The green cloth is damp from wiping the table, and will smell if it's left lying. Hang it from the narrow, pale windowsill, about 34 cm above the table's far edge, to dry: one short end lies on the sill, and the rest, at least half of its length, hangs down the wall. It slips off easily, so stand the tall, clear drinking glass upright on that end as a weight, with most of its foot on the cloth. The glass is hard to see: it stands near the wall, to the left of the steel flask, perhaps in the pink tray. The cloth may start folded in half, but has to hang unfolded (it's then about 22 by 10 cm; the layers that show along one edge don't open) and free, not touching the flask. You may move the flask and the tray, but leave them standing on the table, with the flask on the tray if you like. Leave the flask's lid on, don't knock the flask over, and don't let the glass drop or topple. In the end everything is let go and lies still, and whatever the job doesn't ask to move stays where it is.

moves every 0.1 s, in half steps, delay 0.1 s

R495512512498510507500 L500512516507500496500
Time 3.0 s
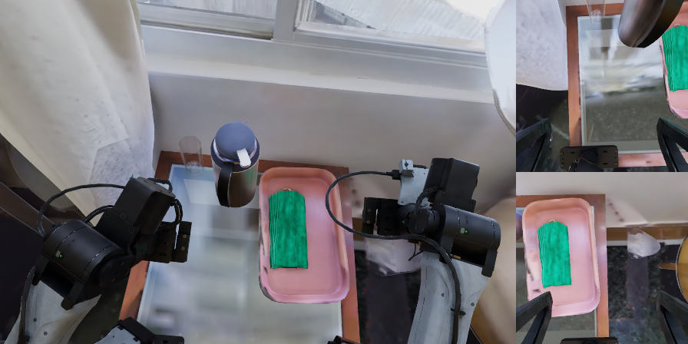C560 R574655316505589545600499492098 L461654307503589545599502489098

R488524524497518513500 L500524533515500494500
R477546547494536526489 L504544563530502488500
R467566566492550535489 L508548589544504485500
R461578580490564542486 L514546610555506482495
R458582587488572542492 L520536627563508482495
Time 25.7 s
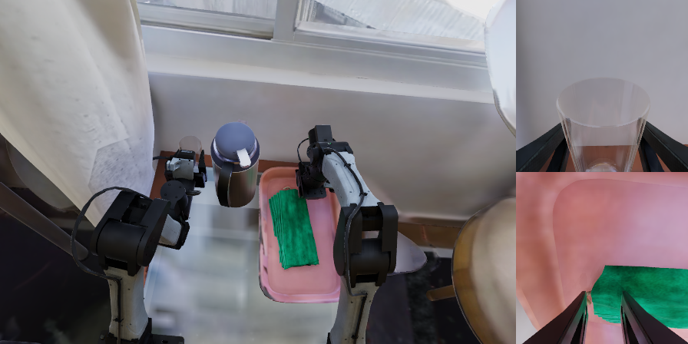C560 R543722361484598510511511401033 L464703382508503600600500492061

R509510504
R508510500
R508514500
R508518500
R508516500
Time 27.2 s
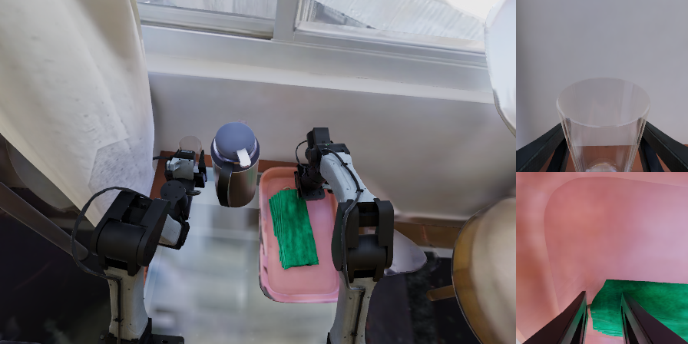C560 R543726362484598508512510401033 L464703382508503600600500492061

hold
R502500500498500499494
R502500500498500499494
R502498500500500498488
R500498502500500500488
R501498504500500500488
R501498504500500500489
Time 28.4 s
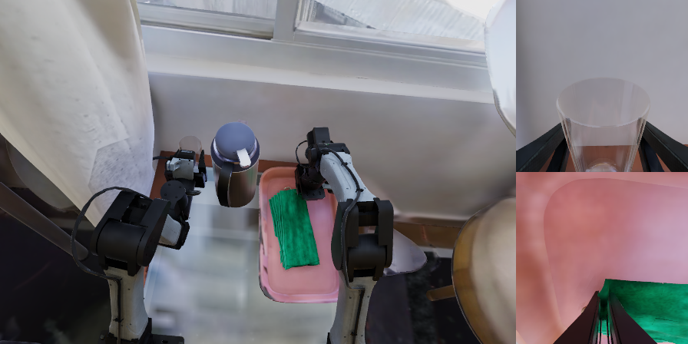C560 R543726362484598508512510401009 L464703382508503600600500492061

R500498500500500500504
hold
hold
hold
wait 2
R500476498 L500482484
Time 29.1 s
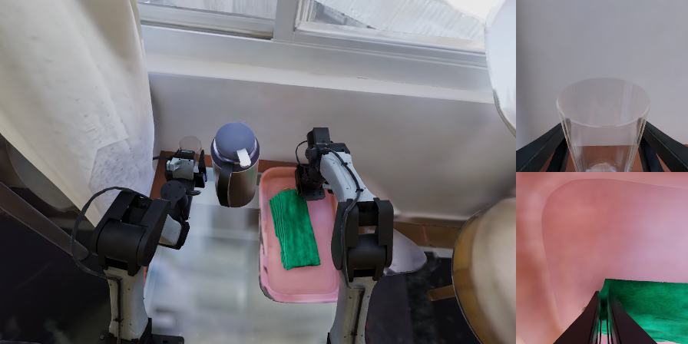C560 R543726361484599507512509401009 L464703382508503600600500492061

R499454494502500500500 L498464468
R501426487515494492500 L498444453
R501402479529490484500 L500426451
R503366472547484475500 L505394453508502498500
R500346475564480467500 L510368452514502498500
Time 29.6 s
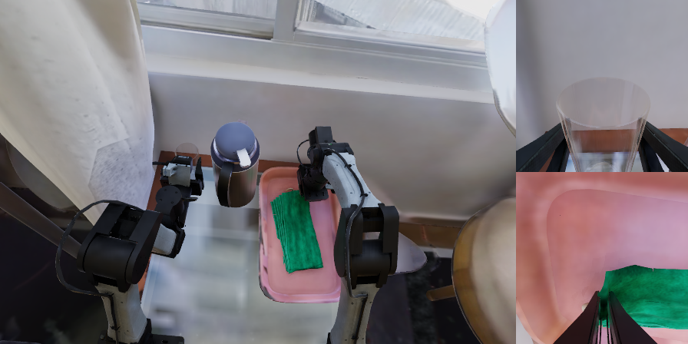C560 R545719358489599510514512402009 L462700375508509599600501491061

R497340486572480467500 L516348448516502498500
R498342499576482468500 L517344444514502498500
R502342516576486472500 L517348446508500500500
R502342524575488477500 L516358450
R499338535572488484500 L516360465500500502500
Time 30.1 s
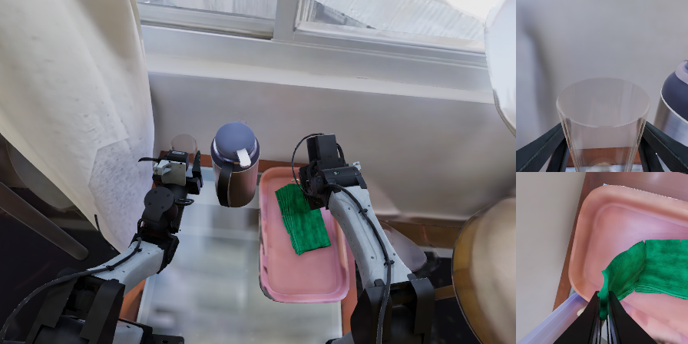C560 R544690351502589546531543415009 L465674364511503599599500489061

R496338540571488488500 L516350475
R490336548570488490500 L515340486
R485330553570490492500 L517336487504500501500
R477320562571490496500 L518334491
R474306569574492500500 L518334491504502499500
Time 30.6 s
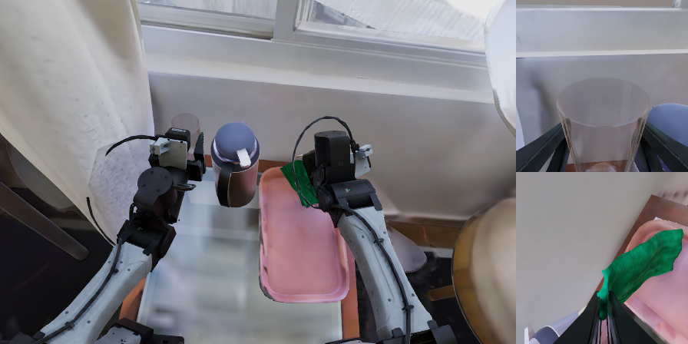C560 R544668357505568573541565436009 L470649362513504599599501487061

R472302575575494502500 L534340497504506499500
R469308580573496504500 L551346506506512499500
R463338588566498506500 L579380519504520499500
R460364593557500506500 L598406527502526501500
R466396591547500515500 L611422529502530500500
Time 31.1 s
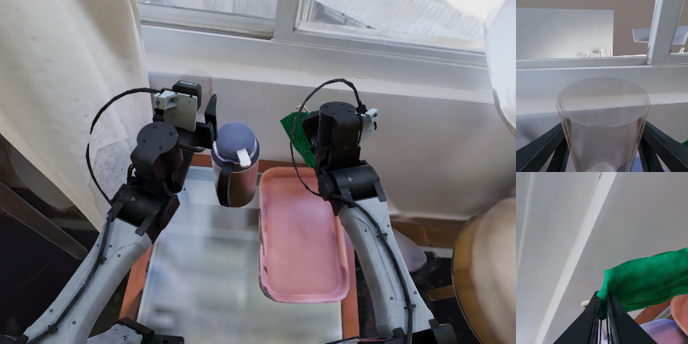C560 R540642371503541591542582462009 L480623366520504598598501480061

R473412587541502523500 L619422529506534499500
R485428578534502535500 L604418519509532496500
R492436574530502546500 L587416509513528495500
R493446560526500560500 L550422493515518492500
R496454550524502568500 L523428486515512492500
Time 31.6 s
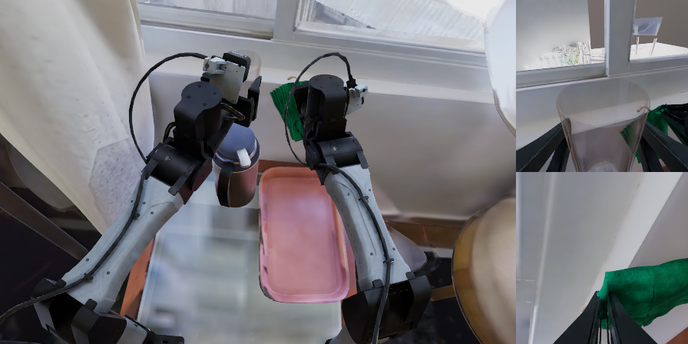C560 R536638388501532595531590469009 L501620376537510593593501463061

R493464539520500561500 L507434480515506492500
R493476539518500553500 L501432481516504492500
R492492535511498536500 L499432482516502492500
R491502529508498525500 L500430484518502491500
R490494519508498515500 L500436484516502492500
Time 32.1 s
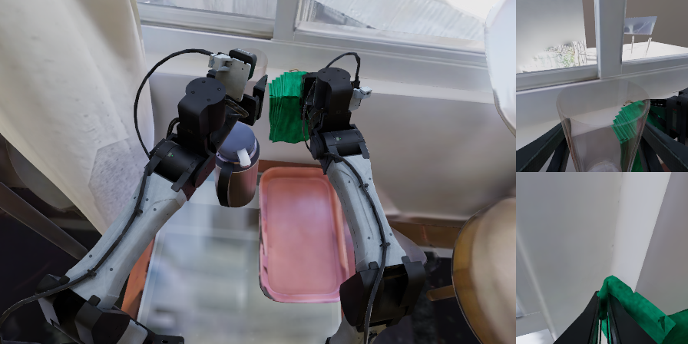C560 R537639394495530595504595470009 L503618375539510591592501461061

R491488513509496510500 L500450485513502495500
R492486508508496508500 L499464490511502495500
R492486508508496506500 L498474490507500496500
R492486508508496506500 L496480493505500497500
R491486506508496506500 L496486493
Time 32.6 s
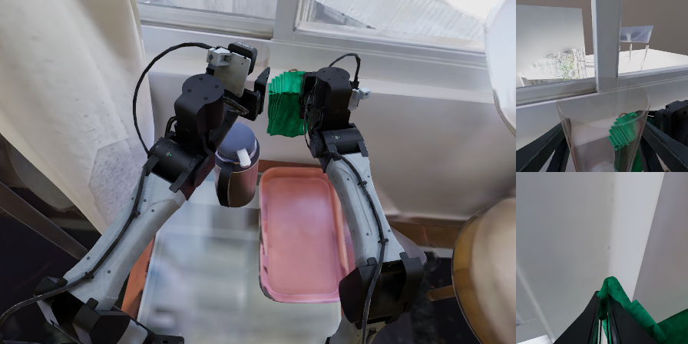C560 R537640395495529595501596471009 L504613374540505591591501460061

R493486506507498504500 L494486493
R495486503507498504500 L495490495
R496488501507498502500 L497494497
R498490500
R500494500 L500504502
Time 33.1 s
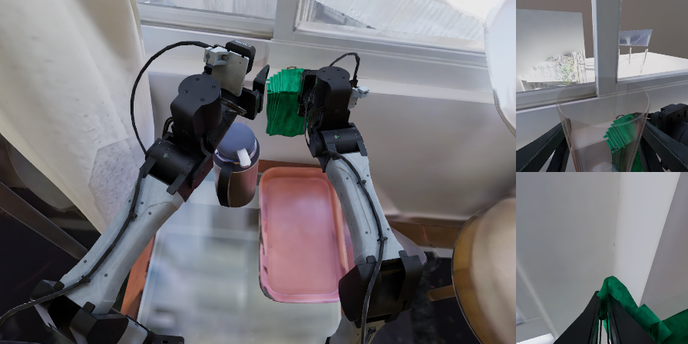C560 R536639396492526596499596473009 L503611373540502591591501460061

L500506502
L500506502
L500506502
L500506502
R501500498 L500506502
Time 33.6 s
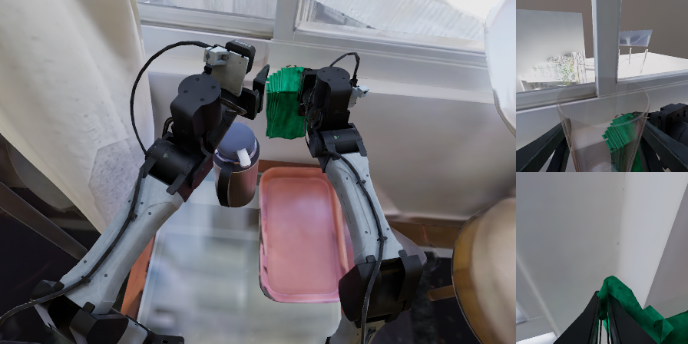C560 R536639397492525596499597475009 L503611373540502591591501460061

R501498498 L500506502
R501498498 L500506502
R501498498 L500506502
R501498498 L500506502
R501498498 L500504502
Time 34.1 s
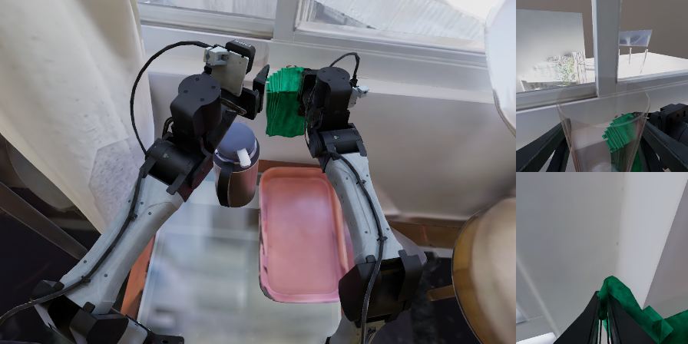C560 R536639397492525596499597475009 L503611373540502591591501460061

R501498498 L500506502
R501498498 L500504502
L500504502
R501498498 L500504502
L500504502
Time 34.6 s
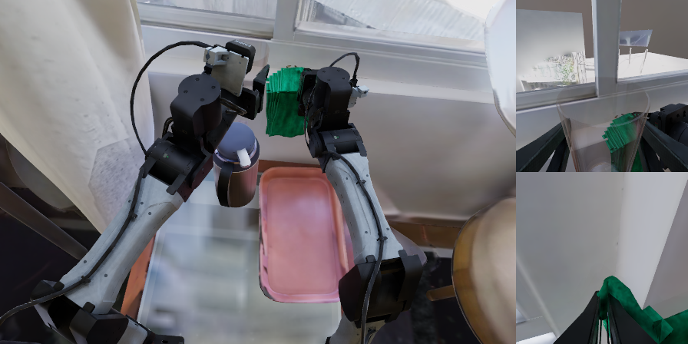C560 R536639397492525596499597475009 L503611373540502591591501460061

L500504502
L500504502
L500504502
R501498498 L500504502
R501496498 L500504502
R501496498
R501496498
R501496498
R501496498
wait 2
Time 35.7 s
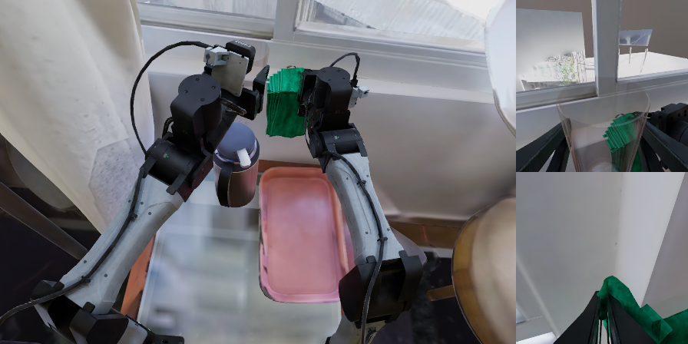C560 R536639396492526596499597474009 L503611373540503591591501460061

hold
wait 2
R499502504 L518502520500508500500
R500504508 L535502541500514500500
R501504510 L554504558500524502500
R501506512 L562512567499528502500
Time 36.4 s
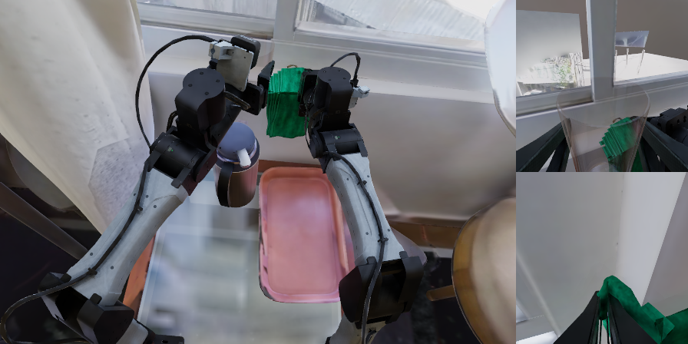C560 R536638396492526596499597474009 L507610377544502590590500456061

R501506512 L543514547497522503500
R499506513 L542512543499522502500
R497506513 L543506539499524502500
R497506513 L538498536500522500500
R497506513 L532510535499520502500
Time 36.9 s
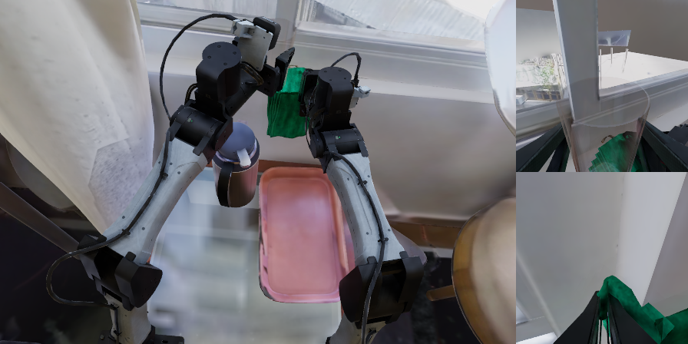C560 R536638396492526596499597474009 L517611388556502583583500444061

R497506511 L526524530497516503500
R497506511 L526524528497516503500
R497506511 L518522520497512503500
R498504509 L510524514497508503500
R500502506 L502524510
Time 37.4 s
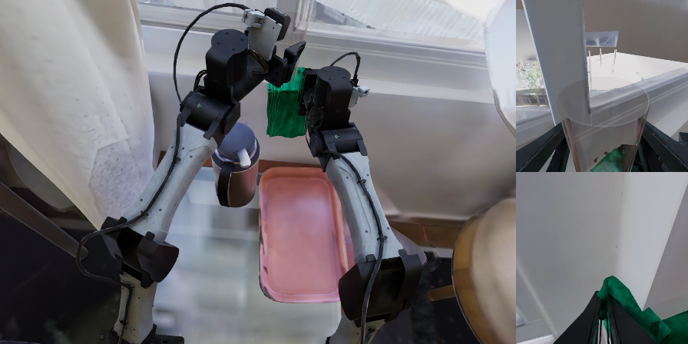C560 R536639397492526596499597474009 L523613394563502578578500437061

L498522509
L499528511
L497532511
L494526510
R498496499 L493524506
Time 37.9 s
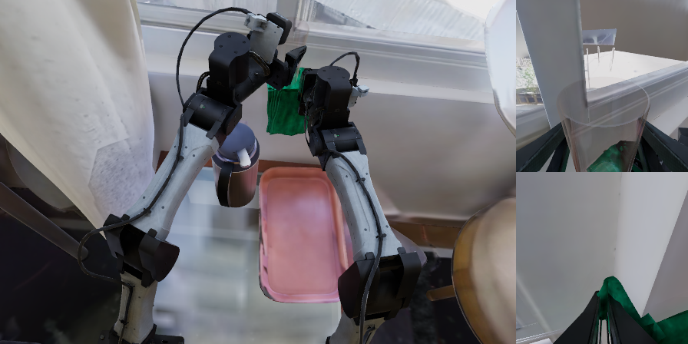C560 R536640398493526596499597474009 L524616395564503577577500436061

R498496499 L490520502
R498496499 L490518501
R498496499 L490518501495500503500
R498496499 L490520501495500503500
R498496499 L490520501495500503500
R498496499 L490520501495500503500
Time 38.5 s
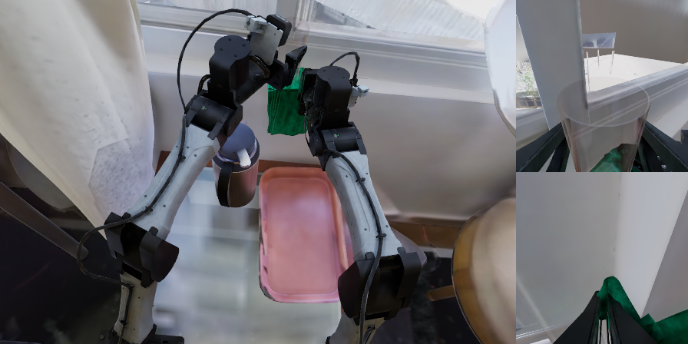C560 R536640398493526596499597474009 L524616395564500576576500436061

L490518501495500503500
R498496499 L492518502493498504500
L495518503493498504500
L499518502495500503500
L500518502495500503500
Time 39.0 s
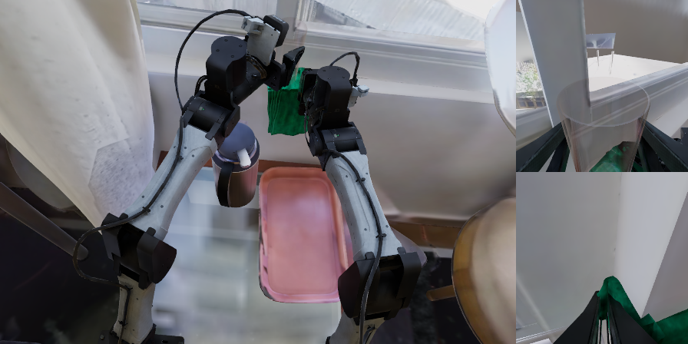C560 R536640398493526596499597474009 L523616395565500576576500435061

L499516502495500503500
L500516502495500503500
L500516502495500503500
L500516502
L500514502
L501514504
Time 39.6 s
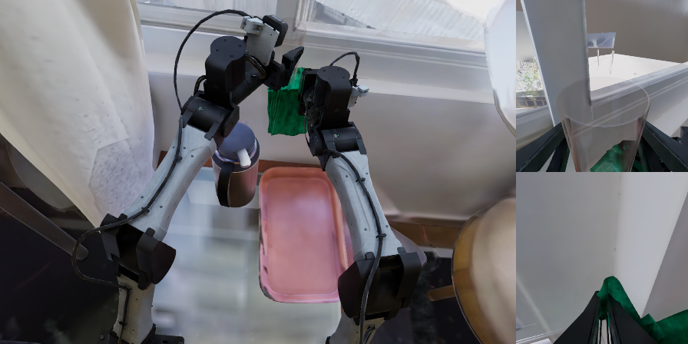C560 R536640398493526596499597474009 L522617395564500576576500436061

L503514503
L503514503
L503512503
L503512503
L503512503
L503512503
L503512503
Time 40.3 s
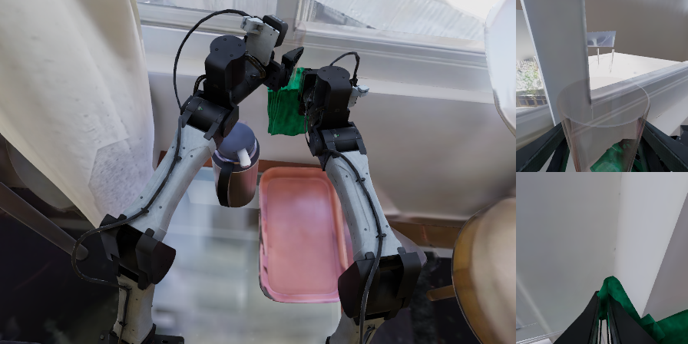C560 R536640398492526596499597474009 L522617395564501576576501436061

L503512503
L503512503
L503512503
L501506506
L501500506
L502502508
L504504509
L504506509
L504510509
